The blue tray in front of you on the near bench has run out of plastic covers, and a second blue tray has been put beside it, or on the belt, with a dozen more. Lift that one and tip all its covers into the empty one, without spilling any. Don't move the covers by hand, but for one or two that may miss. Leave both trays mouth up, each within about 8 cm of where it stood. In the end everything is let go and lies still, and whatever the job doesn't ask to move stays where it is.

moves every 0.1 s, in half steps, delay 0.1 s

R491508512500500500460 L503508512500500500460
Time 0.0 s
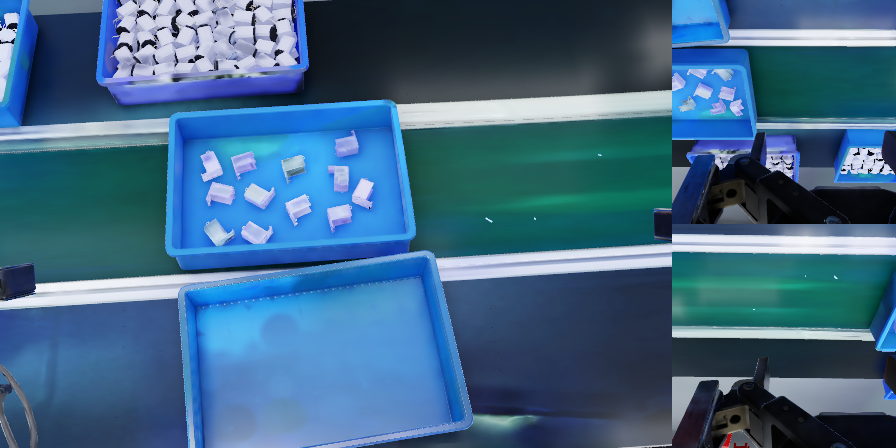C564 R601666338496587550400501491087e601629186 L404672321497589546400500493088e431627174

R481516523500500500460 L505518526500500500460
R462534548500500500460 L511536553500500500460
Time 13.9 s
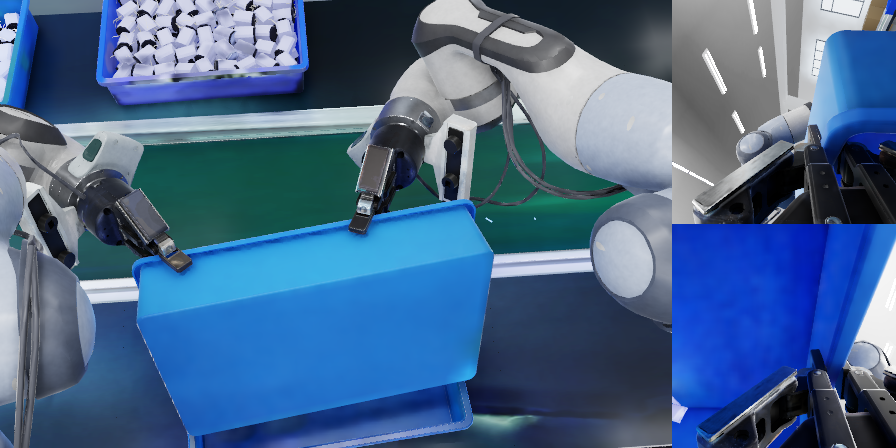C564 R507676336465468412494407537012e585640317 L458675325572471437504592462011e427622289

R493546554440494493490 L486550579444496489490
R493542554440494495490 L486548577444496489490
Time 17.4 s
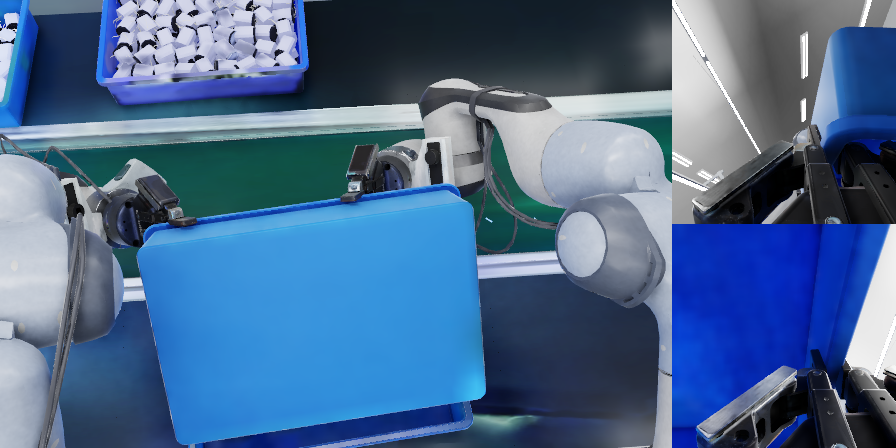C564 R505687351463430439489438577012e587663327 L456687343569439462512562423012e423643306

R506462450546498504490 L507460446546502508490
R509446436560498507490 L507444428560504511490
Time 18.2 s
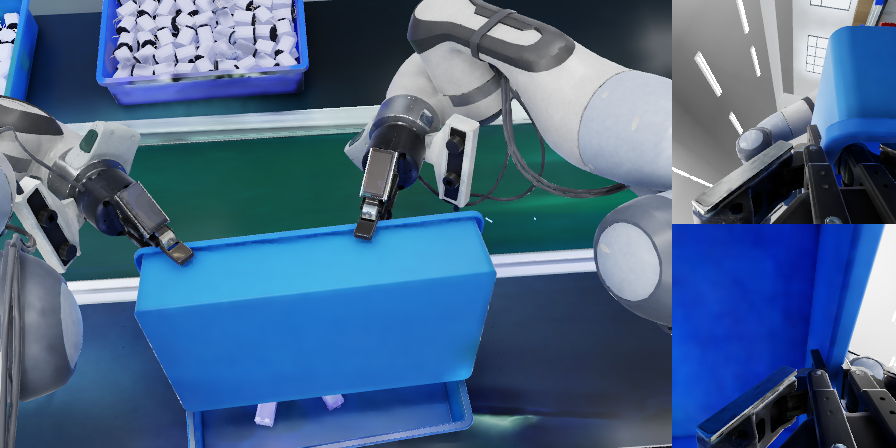C564 R508673331470478407497403524012e585634312 L459674324573482435504597477012e424618284

R503496432590504512490 L506494414587500514490
R501504446589504514490 L504500426587502514490
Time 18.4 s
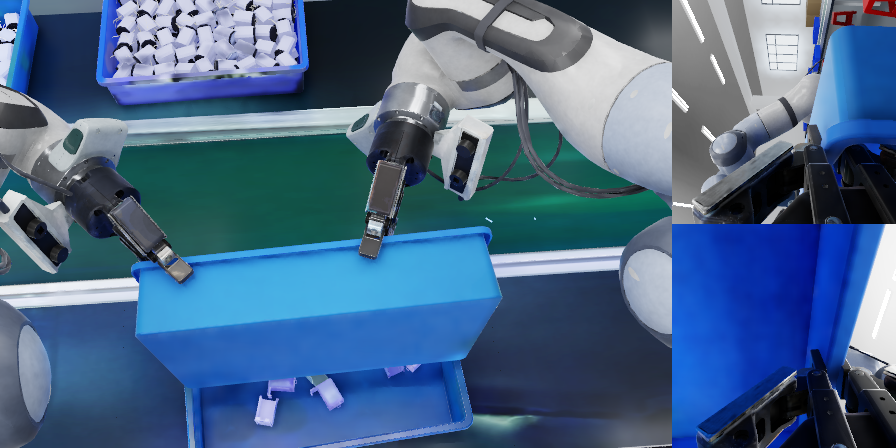C564 R509671324470499405500400501012e585623303 L460672318574500433500600500012e423610272

R498508462591504514490 L501506440587502514490
R495512474593504517490 L500510450587504514490
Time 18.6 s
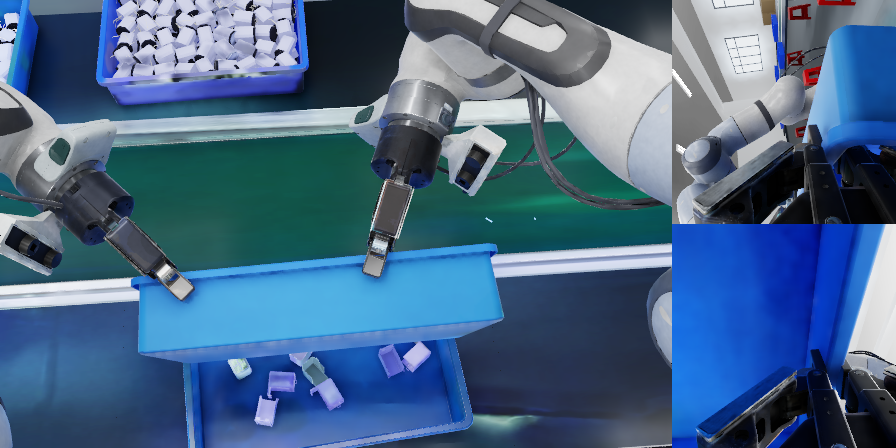C564 R510671319470519406503402480012e585615293 L461672314574517436496598522012e422605259

R495518484591504516490 L498518458583504514490
R494520494587504516490 L498524464579506514490
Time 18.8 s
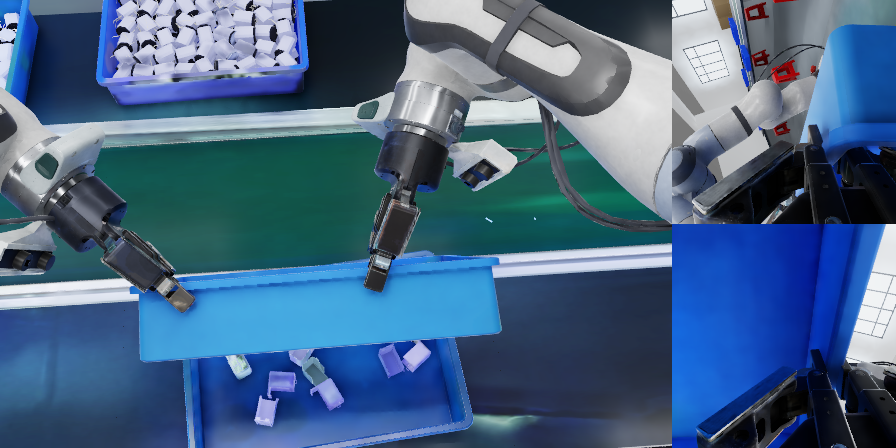C564 R511673316469537412506409459012e586608281 L461673312574533441493591542011e419602247

R491524512575504514490 L495530482570506511490
R489524527567504513490 L492534500562506511490
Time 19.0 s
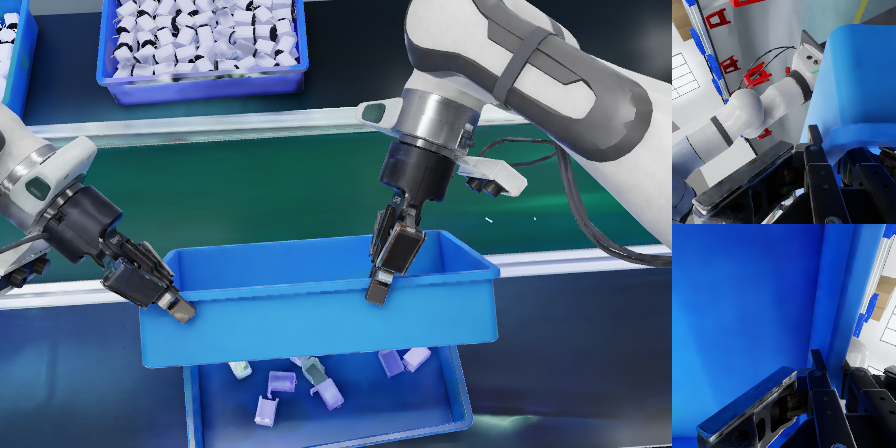C564 R511675314468552421509419442012e586604270 L461674310573545449491581558011e417601236

R481522567558506511490 L484536541552506510490
R473520603552506510490 L476536579546508510490
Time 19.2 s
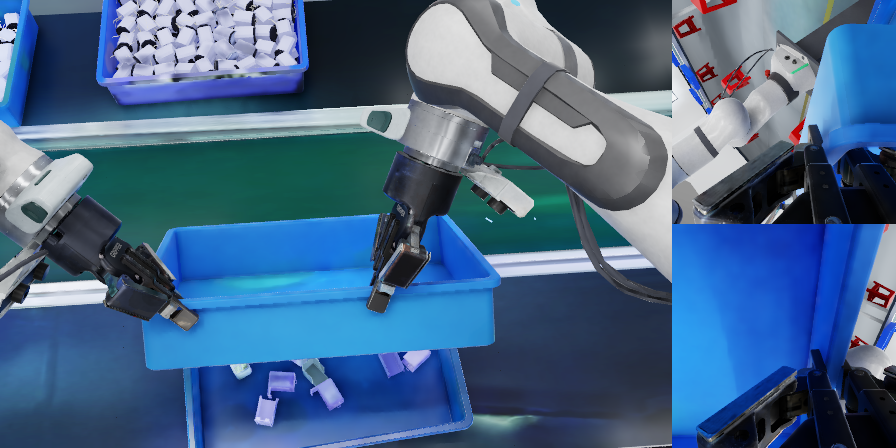C564 R511678314466563430510428431012e586602261 L462676310572553456489571569011e416601228

R465520644550506510490 L466538625545510512490
R458520674550506510490 L460540658543512512490
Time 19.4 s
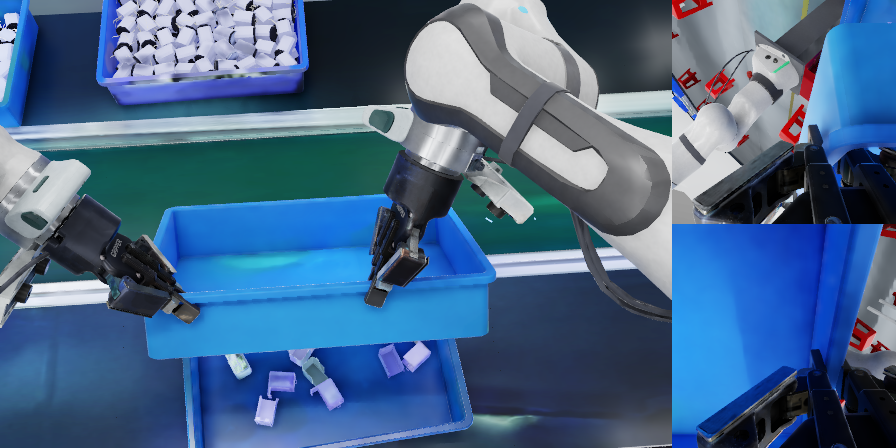C564 R511681318464569438510436423012e586602258 L461679314572558463489563577011e416601227

R450518702548506510490 L453540688541514514490
R445516720544506510490 L446540708537514514490
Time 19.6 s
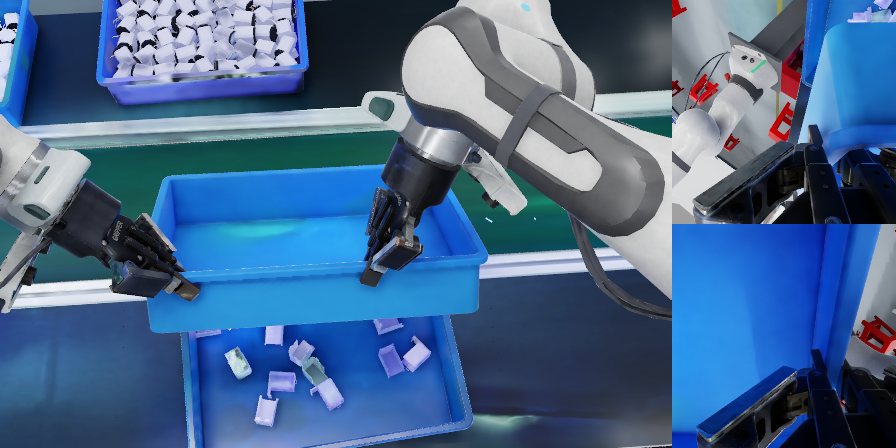C564 R509684326462575446510445417012e585602260 L460682323571563469488554583011e417601231

R443510734538506508490 L443538722531512512490
R442508740534504508490 L443538728527512511490
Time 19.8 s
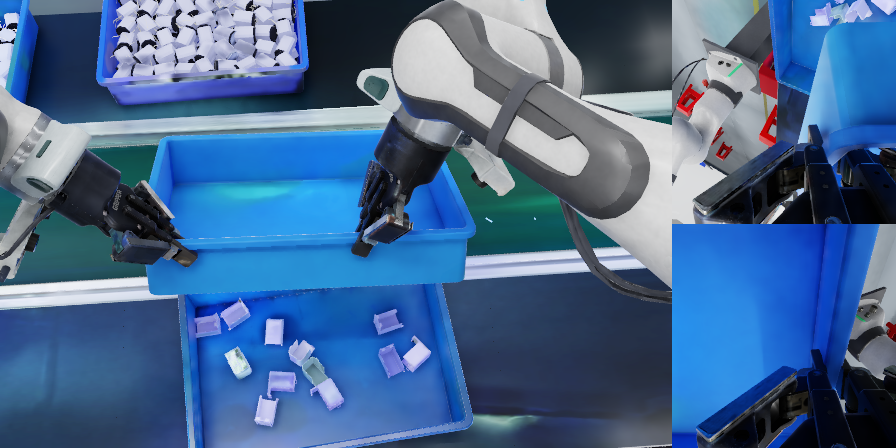C564 R507687338461580454509454412012e585603265 L457684335569567473489546588011e419601240

R445504732528504507490 L445536720523510511490
R445502722524506507490 L446534712521510511490
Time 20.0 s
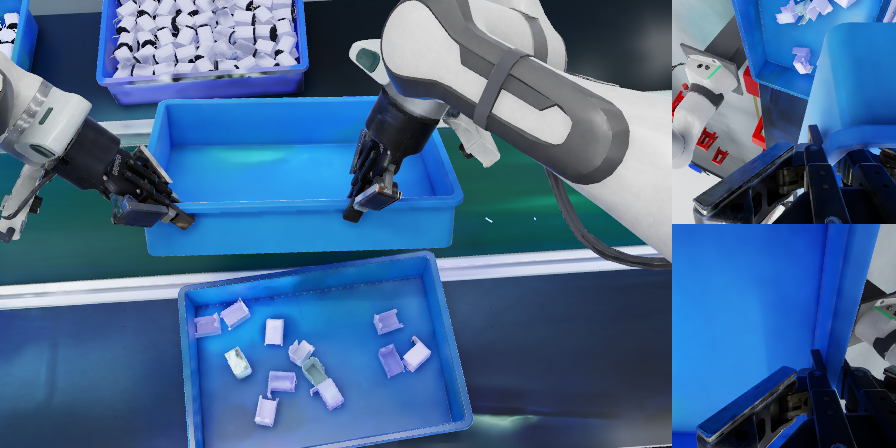C564 R504689351460583460509460409012e585606274 L455686349569569477490541591011e421603251

R449512694522506507490 L449544682519510511490
R452520670522506505490 L450554658520510509490
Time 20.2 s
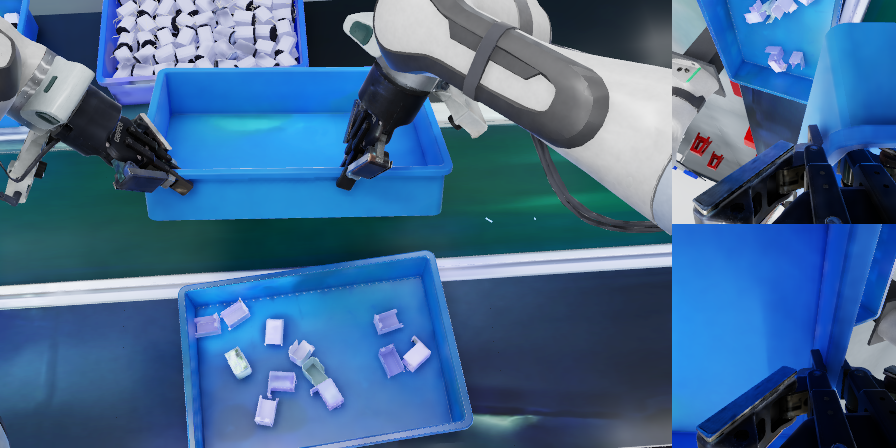C564 R502692364459584464508465407012e584610284 L453689361568571480490536593011e424606262

R457540636524506505490 L456576624520510509490
R463554612526506505490 L463592600522510509490
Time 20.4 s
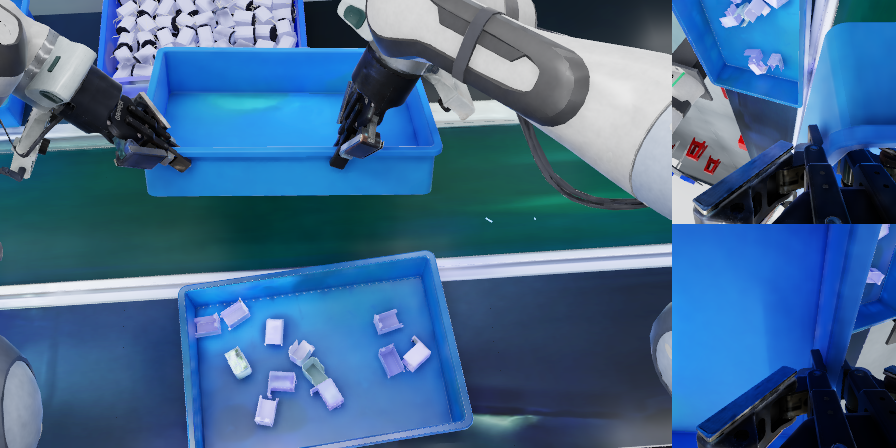C564 R500696373458585467508468406012e583614291 L451692371567572481491533594011e425609270

R470578583530504505490 L471616569526508509490
R477596563532502506490 L478634547530506509490
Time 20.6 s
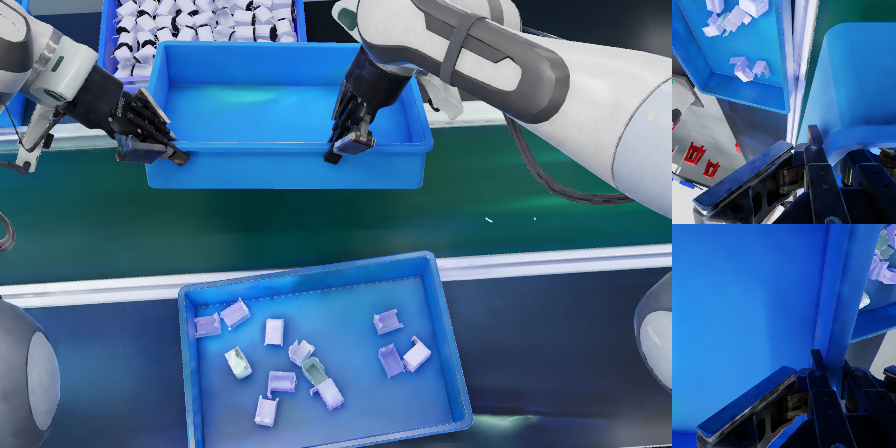C564 R498702378458586471507471405012e582616294 L449699376567573483492529595011e426612276

R484620531538502506490 L485658513534506510490
R492636504540502506490 L491674488538504510490
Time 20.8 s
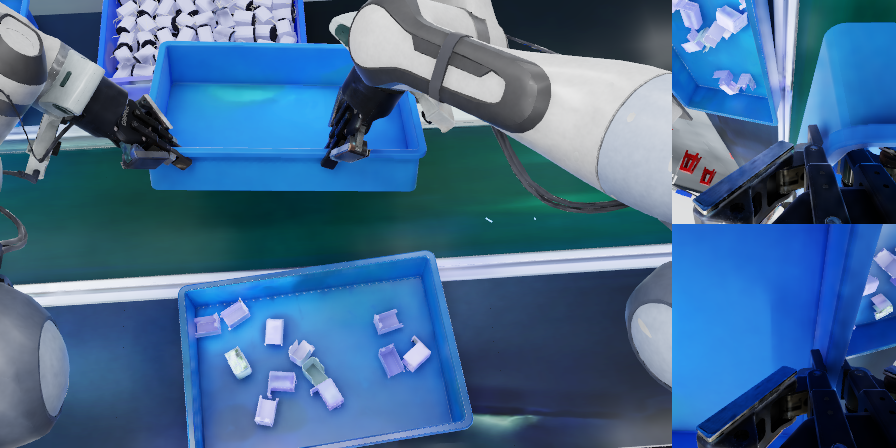C564 R497712380457587476507477403012e581617296 L448708378566574487492524597011e426613278

R493634486542502506490 L493672470538504510490
R493624476542502508490 L494662460538504510490
